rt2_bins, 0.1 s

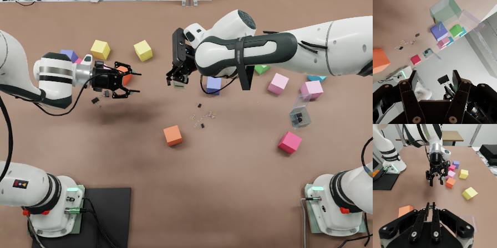R 395 83 233, -3 64 -76, 100 5 0, 13. L 407 212 165, 4 -95 -32, 83 -15 54, 62. Camera -95 17 1036, 35 1 -94, 0 -100 -1

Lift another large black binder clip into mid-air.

0 128 128 128 128 128 128 255 131 139 122 151 97 105 82
